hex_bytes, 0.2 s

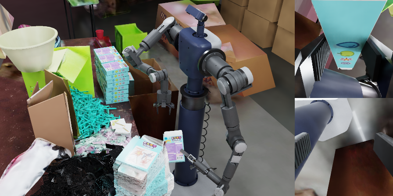R 110 1227 1606, 2 99 12, -100 1 9, 72. L 232 1402 1419, -72 -23 65, -21 -83 -52, 35. Camera 1329, 0 56 83, 100 0 0

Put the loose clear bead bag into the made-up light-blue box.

8008008008008008000008198087F97FF800809931
